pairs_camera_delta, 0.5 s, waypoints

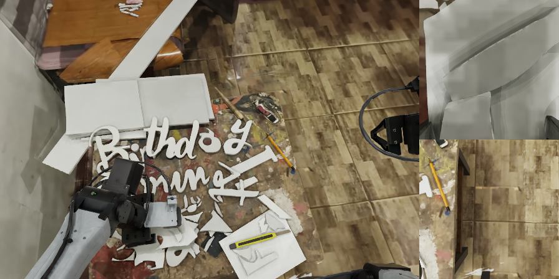R 368 -18 550, -10 -4 99, 98 -15 9, 98. L -142 206 703, 24 39 89, 13 89 -43, 66. Camera 800, 0 -43 -90

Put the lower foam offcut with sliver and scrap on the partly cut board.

R: position x=+0 y=+0 z=+0 rotation rx=+0.1 ry=+0.0 rz=+0.0 | L: position x=-109 y=+71 z=-28 rotation rx=+1.0 ry=-3.4 rz=-11.2 grip=-4
